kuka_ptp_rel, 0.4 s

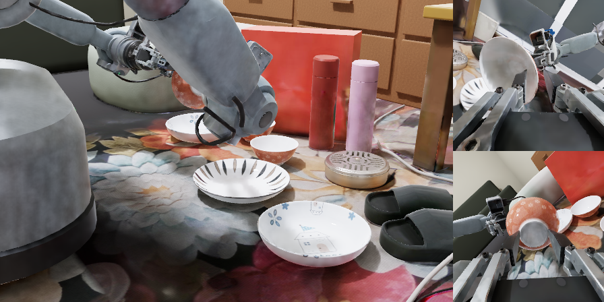R joints -58 43 -26 82 63 9 -49, 301 -22 215, 23 96 -14, 75 -26 -61, 45. L joints 79 -65 -20 -81 -29 -1 74, 270 28 233, 20 -98 -3, -85 -19 49, 26. Camera -91 -918 444, 41 84 -36, 90 -44 0

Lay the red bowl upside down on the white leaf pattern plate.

R: PTP_REL {A1 -0.30, A2 -2.06, A3 0.01, A4 3.36, A5 -0.06, A6 -2.82, A7 4.51}
R: GRIP(0.0)
L: PTP_REL {A1 1.32, A2 5.66, A3 0.31, A4 -0.29, A5 -5.41, A6 -1.65, A7 0.72}
L: GRIP(26.6)
